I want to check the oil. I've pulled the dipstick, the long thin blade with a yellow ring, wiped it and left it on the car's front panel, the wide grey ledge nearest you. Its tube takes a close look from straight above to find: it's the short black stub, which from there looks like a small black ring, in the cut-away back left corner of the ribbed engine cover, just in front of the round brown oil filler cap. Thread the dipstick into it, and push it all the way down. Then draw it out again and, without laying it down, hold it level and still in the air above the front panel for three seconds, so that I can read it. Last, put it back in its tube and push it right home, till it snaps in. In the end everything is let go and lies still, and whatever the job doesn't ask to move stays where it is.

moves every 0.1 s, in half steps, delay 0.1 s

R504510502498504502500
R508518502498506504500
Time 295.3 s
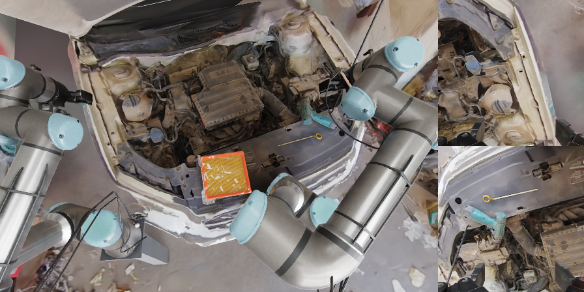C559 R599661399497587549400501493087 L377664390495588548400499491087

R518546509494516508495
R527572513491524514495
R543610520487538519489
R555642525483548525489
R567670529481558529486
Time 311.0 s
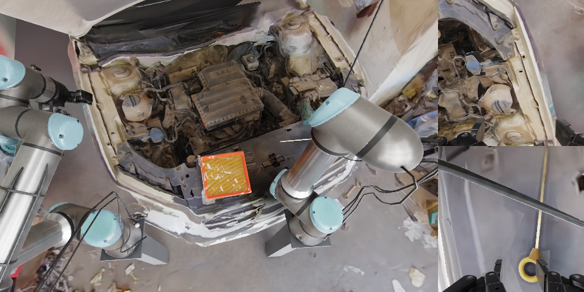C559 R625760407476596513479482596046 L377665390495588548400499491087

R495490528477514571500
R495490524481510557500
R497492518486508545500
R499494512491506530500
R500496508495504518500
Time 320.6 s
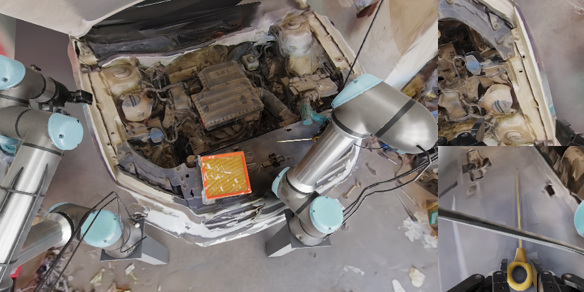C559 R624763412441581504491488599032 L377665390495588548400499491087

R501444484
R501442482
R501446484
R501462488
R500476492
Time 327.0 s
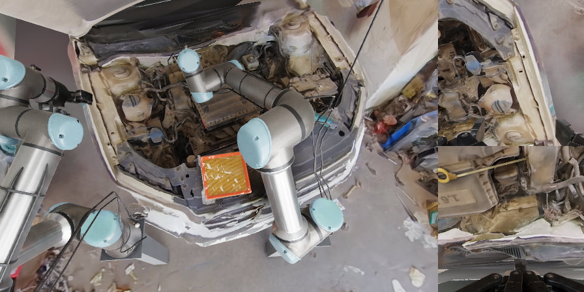C559 R463691482486559580401500483000 L377665390495588548400499491087

R539528490475512529506
R557544485460520544514
R573556482449526556514
R587566482439534563515
R595570485431538567513
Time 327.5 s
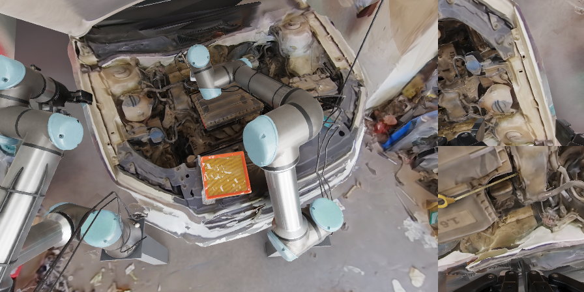C559 R469696480481568571402481492010 L377665390495588548400499491087

R599572491425542566520
R600572495421546566517
R602568501417548564520
R602566507415550562517
R603562517413552556516
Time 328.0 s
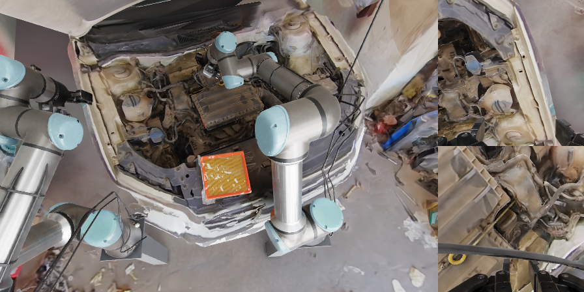C559 R484707479468582546416453526029 L377665390495588548400499491087

R601558527411552552513
R600560535410554548510
R600558541408554544506
R598554547406552537500
R598550553406550533500
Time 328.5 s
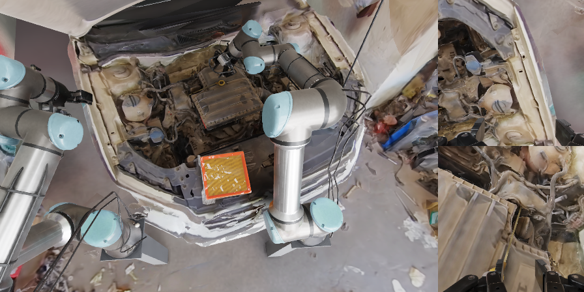C559 R500718484452587514445458572045 L377665390495588548400499491087

R580550550415544528500
R562552543423540522500
R529564527437532517500
R501576514449526514500
R486572505464518508500
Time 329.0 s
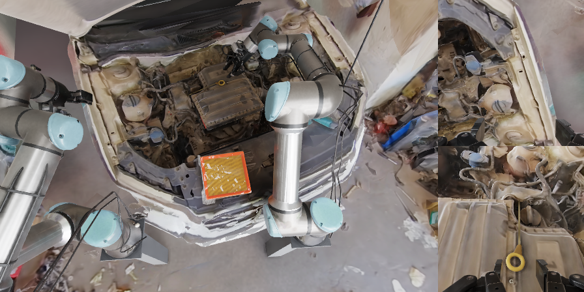C559 R510725490442581492465484592046 L377665390495588548400499491087

R478564499474512505500
R482544499484508503500
R486528499490504502500
R490516500
R494508500
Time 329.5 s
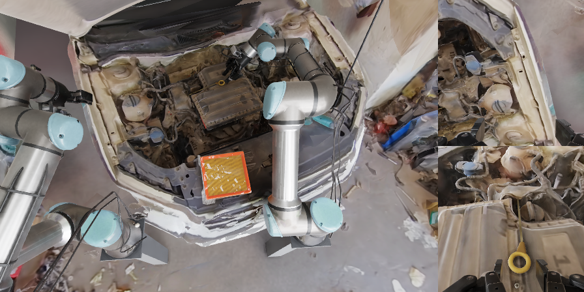C559 R508733490439578485471496596046 L377665390495588548400499491087

R496506500
R498504500
hold
hold
hold
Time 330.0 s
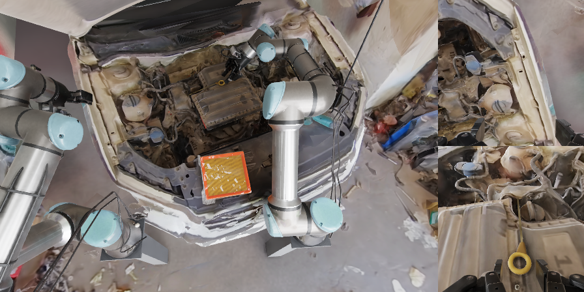C559 R507734490439578485472497596046 L377665390495588548400499491087

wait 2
R498500500
R496502500
R496502500
R494504500
R494506500
R494506500
R496506498
R496506498
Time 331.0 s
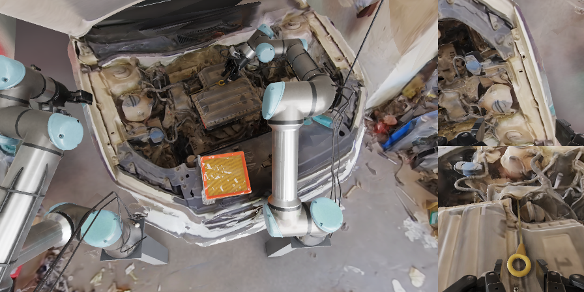C559 R506734490439578485471496596046 L377665390495588548400499491087

R496506498
R494506498
R494508498
R494508498
R494508498
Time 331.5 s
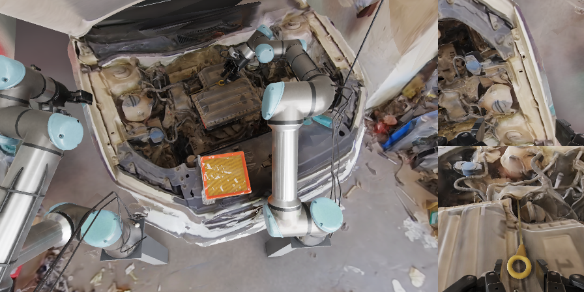C559 R505735490439578485471496596046 L377665390495588548400499491087

R494506500
R494506500
R494506500
R494504500
R496504500
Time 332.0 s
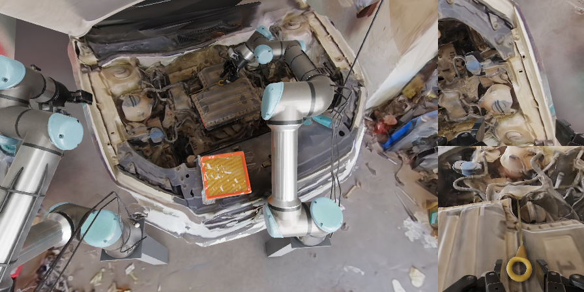C559 R504736490439578485471496596046 L377665390495588548400499491087

R496504500502500500500
R496506500
R494506498
R494506498
R494504498
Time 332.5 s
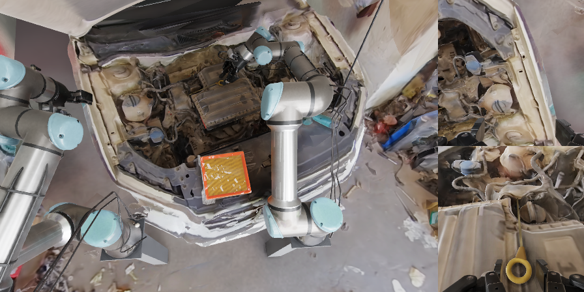C559 R503737490439578485471496596046 L377665390495588548400499491087

R496502498
R496502500
R496502500
R494504500
R494504500
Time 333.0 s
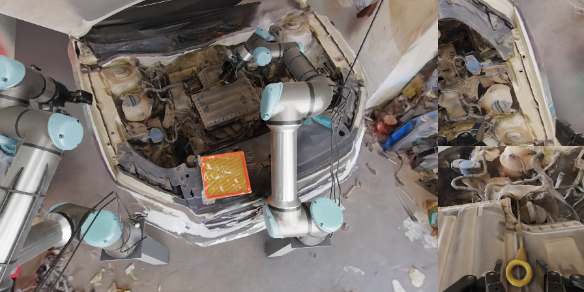C559 R503738490439578486471495596046 L377665390495588548400499491087

R494506498
R496504498
R498504498
R498506500
R500506500
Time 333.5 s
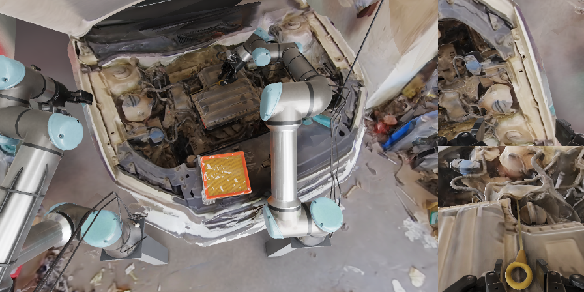C559 R502738489439578486471495596046 L377665390495588548400499491087

R500506500
R500506500
R500506500
R500506500
R502506500
R500500500
hold
R500498498
R502496498
R502496498
R502494496
R502492498
R502490498
R502490498
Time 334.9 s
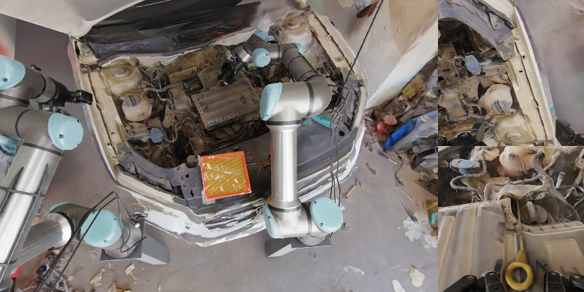C559 R502739489439578485471496596046 L377665390495588548400499491087

R502490500
R502490500
R502490500
R502492500
R502492500
R502494502
R502496502
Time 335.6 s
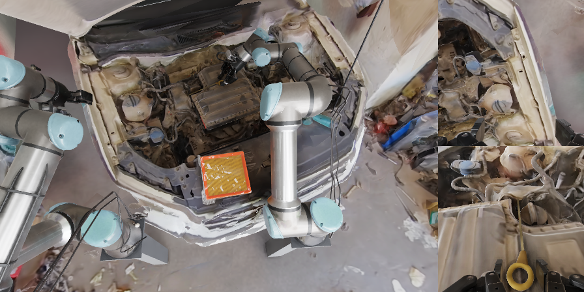C559 R502738489439578485471496596046 L377665390495588548400499491087

hold
hold
hold
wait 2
R500502498508500502495
R500502500514500505495
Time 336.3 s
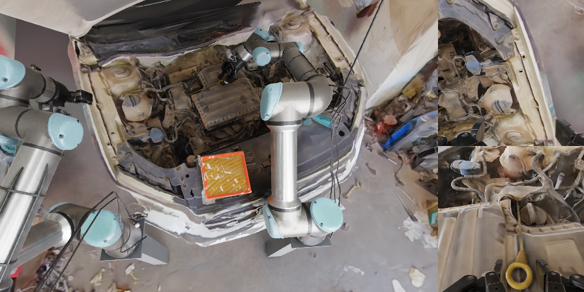C559 R502737489439578486471495596046 L377665390495588548400499491087

R500502498520500507495
R498500498524500507490
R498502498520500505500
R498502498514500505500
R498504500508500502500
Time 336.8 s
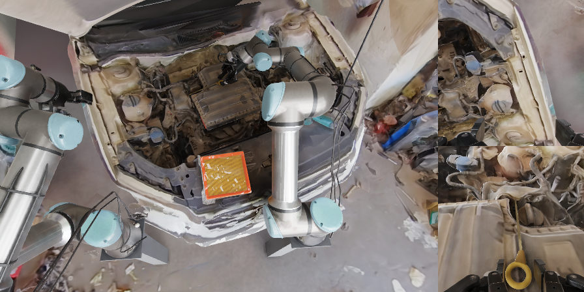C559 R502737489437577493472486595039 L377665390495588548400499491087

R500504500504500502504
R500504500502500500505
R500506500500500500505
R498506500500500500505
R498506500
